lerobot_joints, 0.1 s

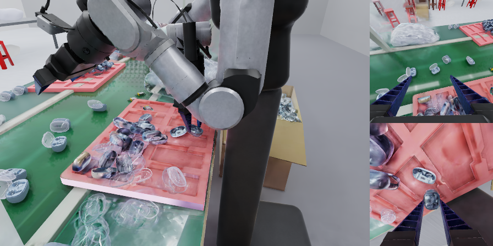R joints -56 -18 81 -117 -48 90 53, 116 39 64, -3 6 -100, -59 -81 -3, 40. L joints -9 9 7 -138 15 85 92, 440 210 246, 80 -15 -59, -18 -98 0, 103. Camera 12 696 436, 18 -86 -47, -98 -20 0
{"right_j1.pos": -55.9, "right_j2.pos": -18.1, "right_j3.pos": 81.5, "right_j4.pos": -116.6, "right_j5.pos": -47.5, "right_j6.pos": 90.2, "right_j7.pos": 53.2, "right_grip.pos": 39, "left_j1.pos": -9.0, "left_j2.pos": 8.7, "left_j3.pos": 6.7, "left_j4.pos": -137.6, "left_j5.pos": 15.2, "left_j6.pos": 84.6, "left_j7.pos": 92.5, "left_grip.pos": 100}

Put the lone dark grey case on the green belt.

{"right_j1.pos": -58.9, "right_j2.pos": -24.3, "right_j3.pos": 76.8, "right_j4.pos": -118.8, "right_j5.pos": -52.7, "right_j6.pos": 89.9, "right_j7.pos": 46.6, "right_grip.pos": 0, "left_j1.pos": -9.0, "left_j2.pos": 8.7, "left_j3.pos": 6.7, "left_j4.pos": -137.6, "left_j5.pos": 15.2, "left_j6.pos": 84.6, "left_j7.pos": 92.5, "left_grip.pos": 100}
